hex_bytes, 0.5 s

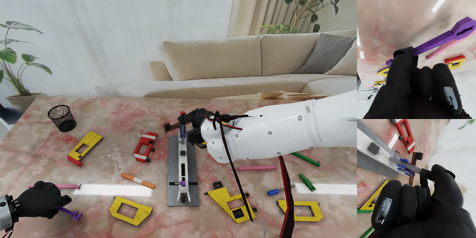R 18 491 461, -85 7 52, -40 -73 -56, 20, tips 3 -141 187, 11 -161 182, -26 -133 97, -14 -131 88, 7 -125 77. L -370 654 216, 13 99 -5, 38 0 93, 8, tips -33 141 188, -29 142 179, -41 124 94, -31 126 85, -12 122 85. Camera 689, 1 73 68, 100 -1 0

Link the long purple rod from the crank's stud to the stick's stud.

800800800800800800BE28008008008008008008008008008008008008008008005679E46EC7D7422682FFF800800800800800800800800800800800800800800800
